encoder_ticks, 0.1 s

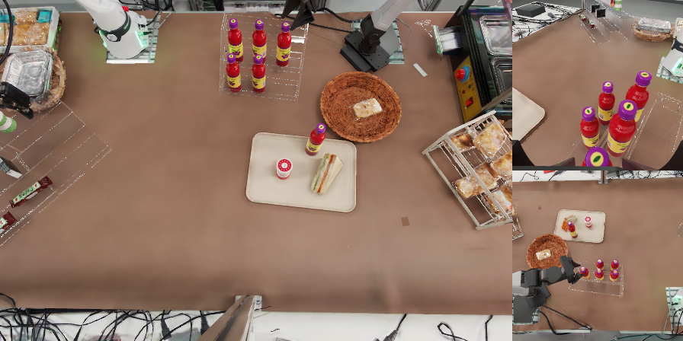R joints -28 63 58 -22 -18 -9, 323 -119 270, 89 -12 -44, -13 -99 0, 53. Camera 844 473 1049, -18 -28 -94, -83 56 -1
1732,2769,2709,1792,1844,1941,53

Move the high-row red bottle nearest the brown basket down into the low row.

1751,2806,2702,1837,1873,1957,53
